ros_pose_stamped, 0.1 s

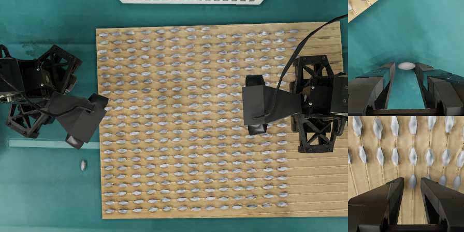R 46 -193 19, 1 -1 -100, 100 6 1, 12. L 63 242 14, -1 0 -100, -87 50 0, 17. Camera -5 10 686, 5 3 -100, 1 -100 -3
right_pose: {position: {x: 0.0459, y: -0.1926, z: 0.0188}, orientation: {x: 0.687, y: 0.727, z: 0.000, w: 0.008}}
right_gripper: {position: 0.0118}
left_pose: {position: {x: 0.0635, y: 0.2423, z: 0.0143}, orientation: {x: 0.500, y: -0.866, z: 0.000, w: 0.005}}
left_gripper: {position: 0.0170}

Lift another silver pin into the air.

right_pose: {position: {x: 0.0459, y: -0.1926, z: 0.0188}, orientation: {x: 0.687, y: 0.726, z: 0.000, w: 0.008}}
right_gripper: {position: 0.0111}
left_pose: {position: {x: 0.0650, y: 0.2375, z: 0.0143}, orientation: {x: 0.460, y: -0.888, z: 0.003, w: 0.007}}
left_gripper: {position: 0.0148}
